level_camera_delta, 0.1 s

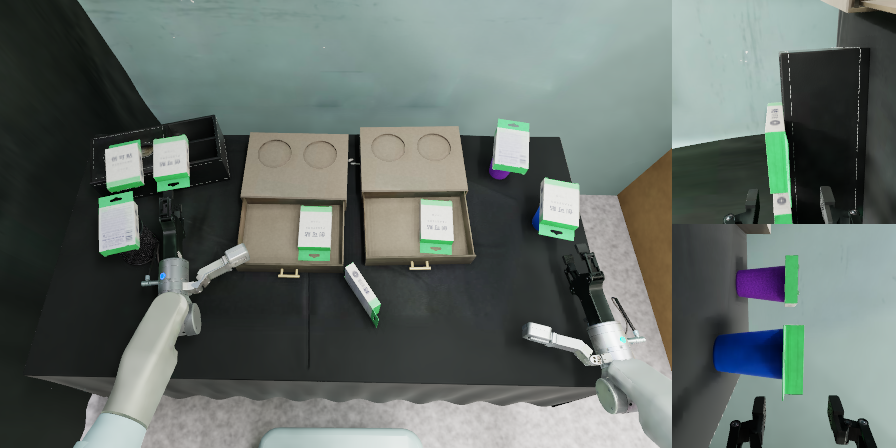R 460 822 324, -11 0 99, -1 -100 0, 49. L -362 820 450, -18 2 98, -1 100 -2, 50. Camera 916, -2 90 44, 100 2 0

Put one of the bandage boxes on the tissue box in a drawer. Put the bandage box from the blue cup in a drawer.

R499500500500500500501 L500494503501500500501
